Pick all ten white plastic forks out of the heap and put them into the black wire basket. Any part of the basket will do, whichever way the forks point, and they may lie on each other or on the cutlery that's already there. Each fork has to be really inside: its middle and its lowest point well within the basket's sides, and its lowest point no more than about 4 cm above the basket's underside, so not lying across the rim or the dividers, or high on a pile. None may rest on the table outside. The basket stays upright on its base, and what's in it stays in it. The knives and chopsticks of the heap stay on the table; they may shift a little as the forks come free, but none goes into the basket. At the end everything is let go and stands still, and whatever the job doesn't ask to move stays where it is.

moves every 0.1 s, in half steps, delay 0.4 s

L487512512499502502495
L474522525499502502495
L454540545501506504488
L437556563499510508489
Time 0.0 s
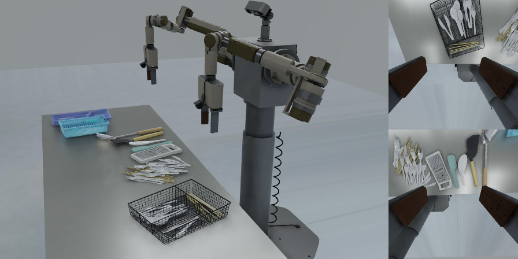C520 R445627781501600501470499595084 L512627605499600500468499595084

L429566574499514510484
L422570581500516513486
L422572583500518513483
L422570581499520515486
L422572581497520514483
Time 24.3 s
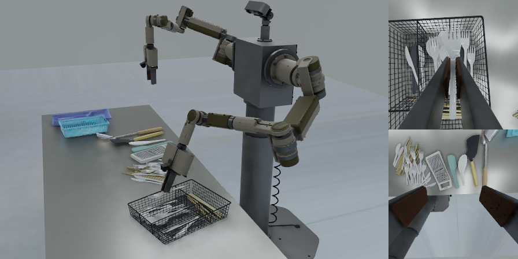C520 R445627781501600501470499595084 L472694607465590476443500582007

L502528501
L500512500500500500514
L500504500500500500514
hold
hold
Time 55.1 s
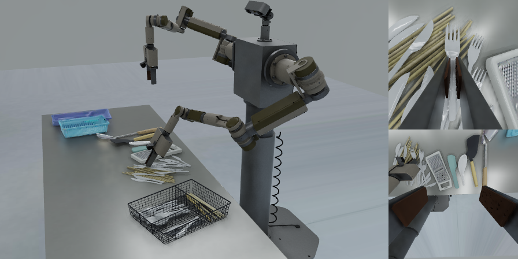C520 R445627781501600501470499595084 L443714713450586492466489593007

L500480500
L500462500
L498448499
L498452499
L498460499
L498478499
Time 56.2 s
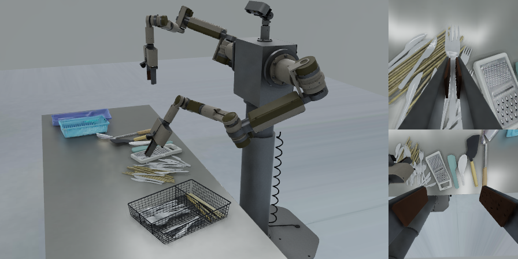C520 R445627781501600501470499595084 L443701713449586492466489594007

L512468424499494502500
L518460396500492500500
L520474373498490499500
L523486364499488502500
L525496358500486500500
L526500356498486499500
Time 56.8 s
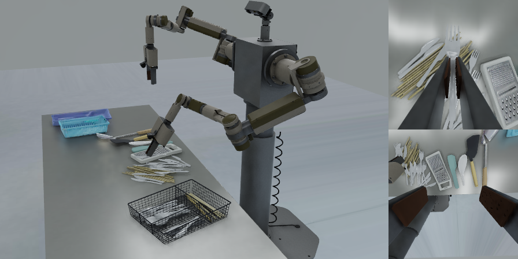C520 R445627781501600501470499595084 L445696702450586491464489593007

L525502358500486500500
L527502359500484500500
L528500357498484499500
L527500359500486500500
L525502354500488500500
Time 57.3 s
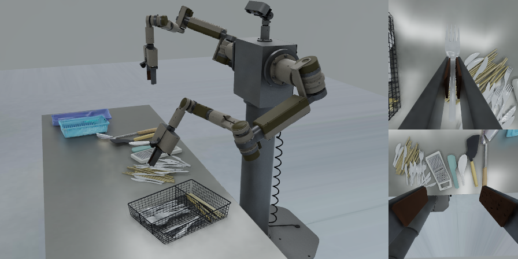C520 R445627781501600501470499595084 L452694666451586485453489588007

L528502357500488500500
L525530377498490499500
L520558397
L514566443
L507564481
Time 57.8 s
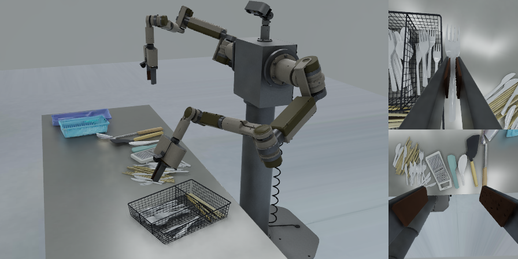C520 R445627781501600501470499595084 L459694629454586479443489581007

L503546499
L502530501
L501514503500500500514
L502504501500498500514
hold
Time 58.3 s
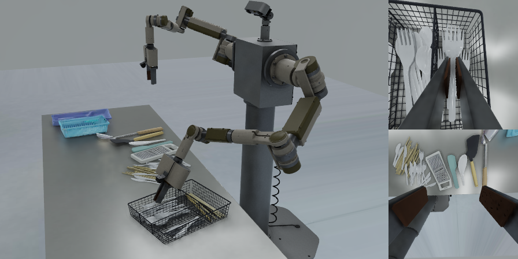C520 R445627781501600501470499595084 L462708612455586477440490579007

hold
hold
hold
hold
hold
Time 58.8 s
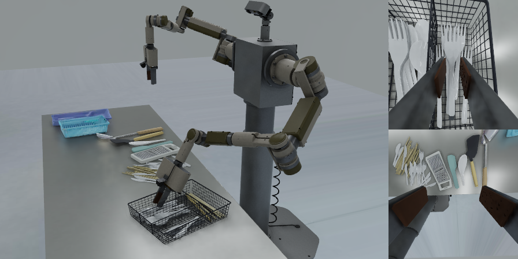C520 R445627781501600501470499595084 L462710613455586477440489579021

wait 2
L500484500500502500500
L500468500
L498438506500506500500
L498416512498510499500
L498430559498514499500
L499452604499518497500
L502480626499522496500
L502498632497522497500
L503504635497524497500
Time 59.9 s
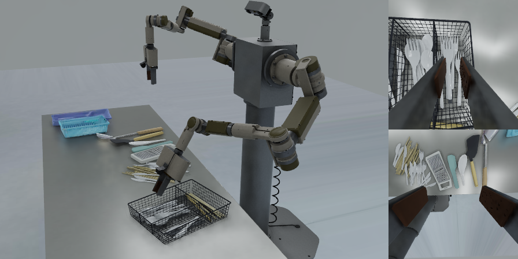C520 R445627781501600501470499595084 L463697616454586478444491582021

L502504637499526496500
L504504633498524495500
L504504633498524495500
L505504635499524496500
L505504634498524495500
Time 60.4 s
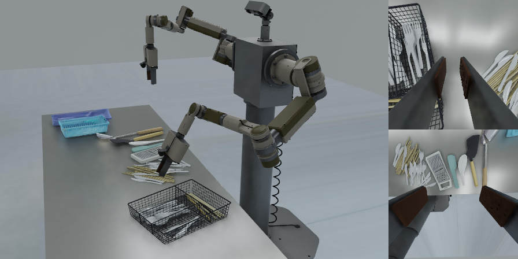C520 R445627781501600501470499595084 L463693649454588486462494592021

L505504635497522497500
L504504637499520497500
L505506634499518496500
L505508634499516497500
L505534604501510498500
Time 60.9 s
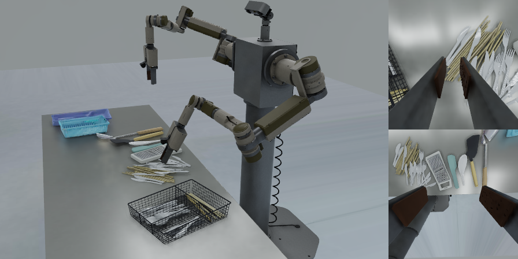C520 R445627781501600501470499595084 L464695684456589494482498598021

L504560573
L504552536
L506540508
L502524501
L502514501
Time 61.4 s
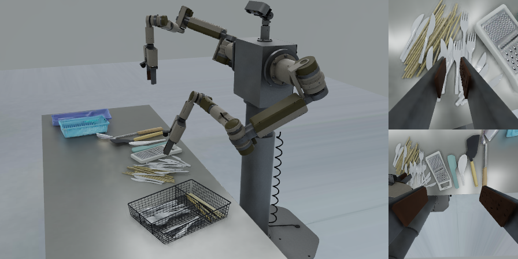C520 R445627781501600501470499595084 L465700715457590499495499600021

L500506500
hold
hold
hold
L498510499498502499493
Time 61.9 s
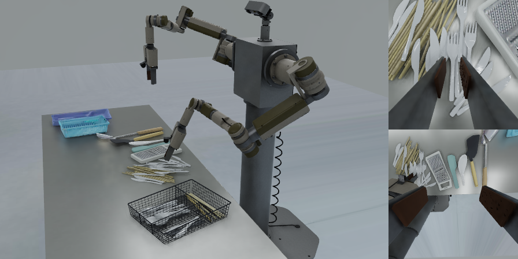C520 R445627781501600501470499595084 L466708717458591499495499600021

L496522499498502499493
L498526499
L498528499
L500524500
L502518501
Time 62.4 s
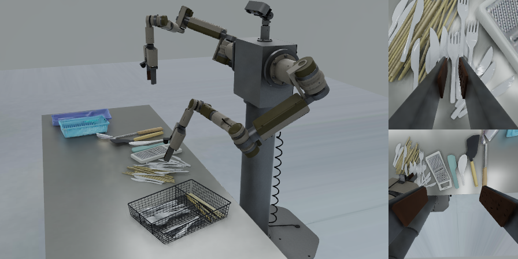C520 R445627781501600501470499595084 L465710717458591498496500600016

L500512500
L500510500
L500506500
hold
hold
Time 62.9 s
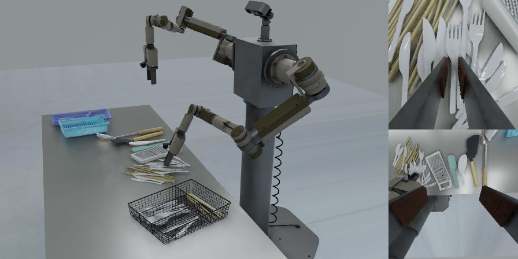C520 R445627781501600501470499595084 L465716717458591498496500600014

hold
L500500500500500500495
L500500500500500500495
L500500500500500500495
L500500500500500500495
L500500500500500500495
L500500500500500500495
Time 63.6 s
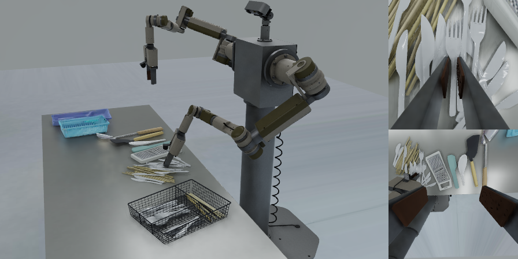C520 R445627781501600501470499595084 L465717717458591498496500600011

L500500500500500500495
L500490500500500500508
L500480500
L498462499
L498446499
L497450501
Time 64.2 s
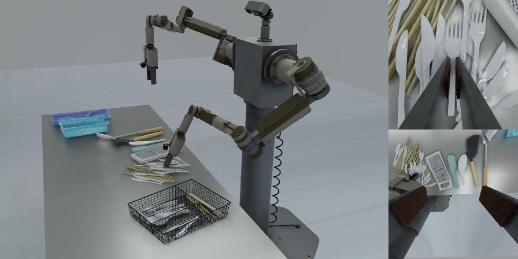C520 R445627781501600501470499595084 L465716717458591498496500600007

L498460499
L500480500
L498496499
hold
hold
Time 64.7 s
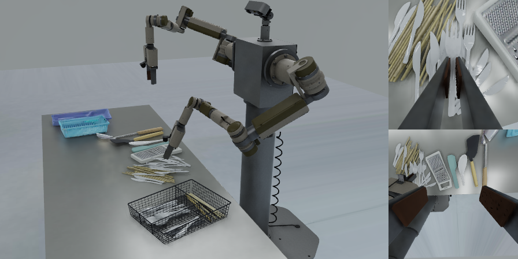C520 R445627781501600501470499595084 L465706718458591499496500600007

L500488483500498500500
L499478468500496500500
L498464440499490502500
L497452412499486502500
L495464390500482500500
L492478374500478500500
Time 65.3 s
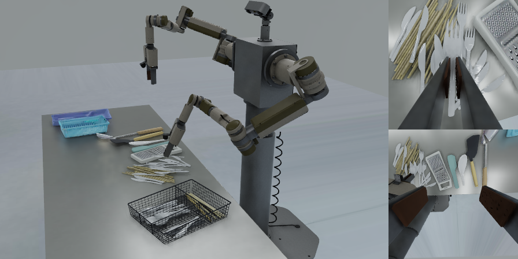C520 R445627781501600501470499595084 L465703716458591498495500600007

L494490368500476500500
L495498366499474502500
L495500365499474502500
L496500367500472500500
L496500367500472500500
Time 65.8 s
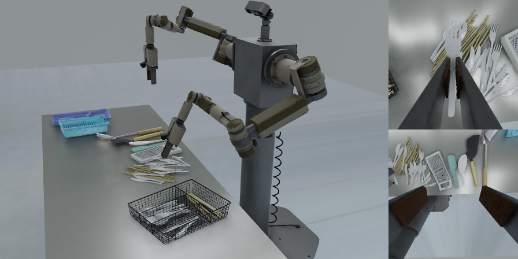C520 R445627781501600501470499595084 L464694689459591492479499598007

L498500368498474499500
L497502365498474499500
L496500369500476500500
L498500368500478500500
L499502366500480500500
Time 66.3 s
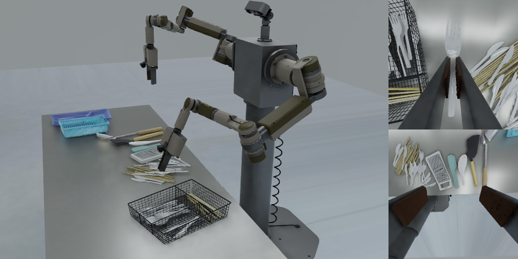C520 R445627781501600501470499595084 L463694654462590481455500590007

L500532394500486500500
L500562417498492499500
L502564458
L503554491
L502538501
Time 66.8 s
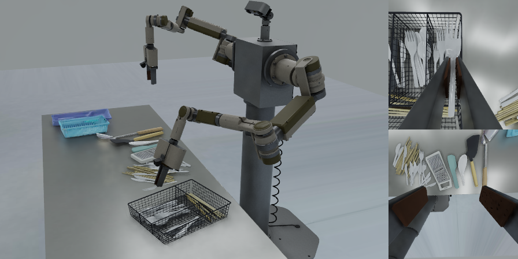C520 R445627781501600501470499595084 L463696620466590474439499579007

L502526501
L500514500500500500514
L500504500500500500514
hold
hold
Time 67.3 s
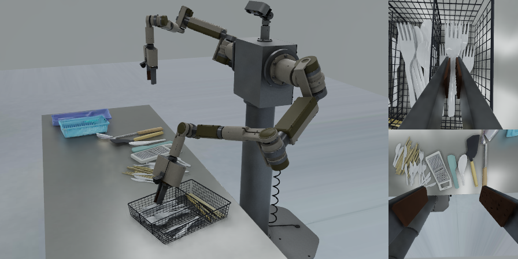C520 R445627781501600501470499595084 L463709612467591473437500577007

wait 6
L500482500
L500466500500502500500
L498434512499508502500
L498410523499512502500
L493434572499518502500
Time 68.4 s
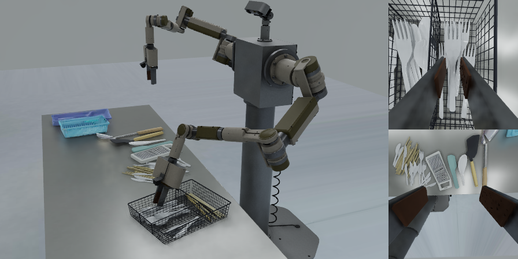C520 R445627781501600501470499595084 L463709613467591473437500577021

L490464617499522504500
L491488637501526504500
L492502642501526503500
L495506640499528502500
L493504644499530504500
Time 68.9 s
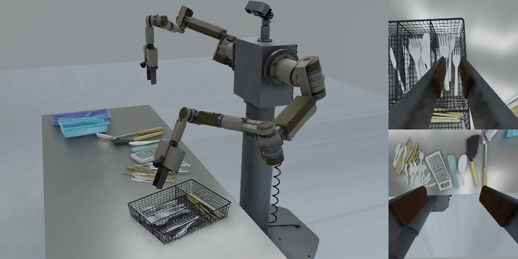C520 R445627781501600501470499595084 L462694623463590476445500584021

L494504642499528504500
L496506643501528503500
L496506643501528503500
L495504640499528504500
L496504643499526502500
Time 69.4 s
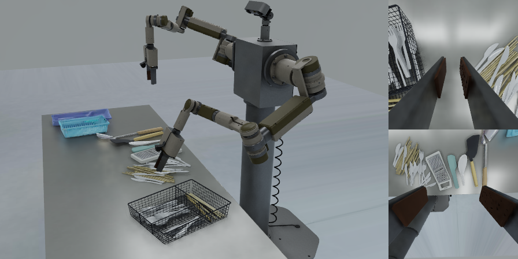C520 R445627781501600501470499595084 L460693661455588486469499595021

L496504643499524502500
L496504643499522502500
L496508641499518502500
L498536614501512503500
L500566583502506501500
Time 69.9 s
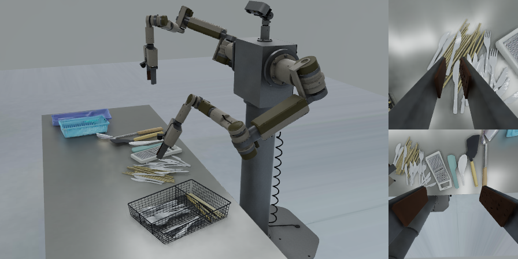C520 R445627781501600501470499595084 L458695698451587497494500600021

L503562539
L504546512
L502528501
L502516501
L500506500
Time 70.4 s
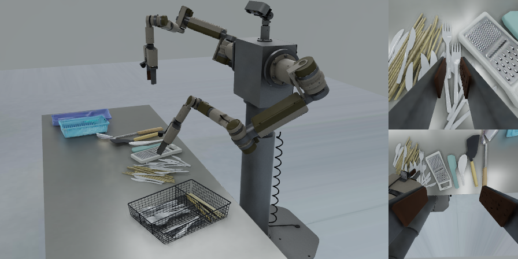C520 R445627781501600501470499595084 L457704726449586503505500600021

hold
hold
hold
L504514501500500500493
L508528501500500500493
